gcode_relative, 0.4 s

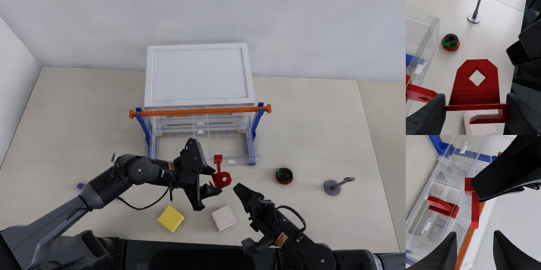R 152 -94 295, 70 63 -34, 11 38 92, 32. L 180 -24 275, 8 -77 -63, -92 -29 25, 53. Camera 10 -6 937, 41 2 -91, 5 -100 0

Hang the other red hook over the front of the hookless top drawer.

T1 G91 G1 X8.7 Y8.3 Z-4.6 A0.0 B0.1 C0.1 S31.8
T2 G91 G1 X0.0 Y0.1 Z-0.6 A0.0 B0.0 C0.0 S12.6
